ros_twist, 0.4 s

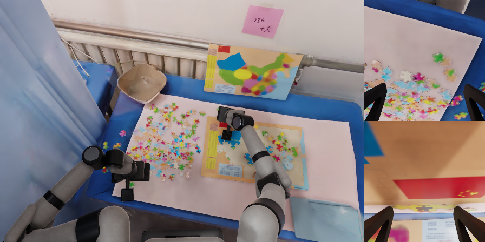R 628 -249 13, 59 -16 -79, 27 96 0, 70. L 306 178 109, -2 -2 -100, 0 100 -2, 89. Camera -3 6 1101, 49 -2 -87, -4 -100 0

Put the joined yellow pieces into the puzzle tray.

right_twist: {linear: {x: -0.003, y: -0.002, z: 0.031}, angular: {x: -0.02, y: 0.02, z: 0.00}}
right_gripper: {position: 0.065}
left_twist: {linear: {x: 0.000, y: 0.000, z: 0.000}, angular: {x: 0.00, y: 0.00, z: 0.00}}
left_gripper: {position: 0.089}
